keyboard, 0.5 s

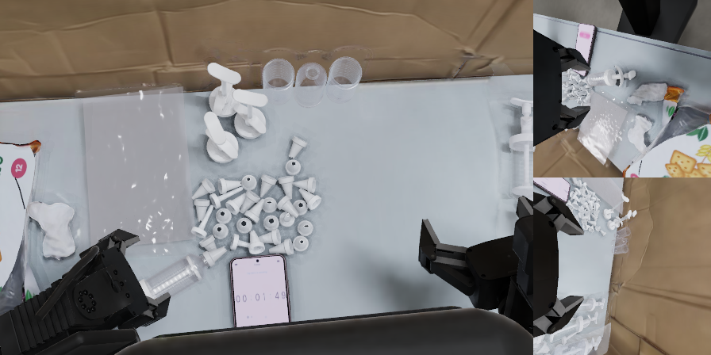R 231 762 109, -19 59 78, 97 1 23, 107. L -150 825 38, 25 93 27, -49 -12 87, 72. Camera 920, 0 98 19, 100 0 0

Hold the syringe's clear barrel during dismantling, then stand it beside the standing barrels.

L> d7 f6 s13 k4 q2 l2
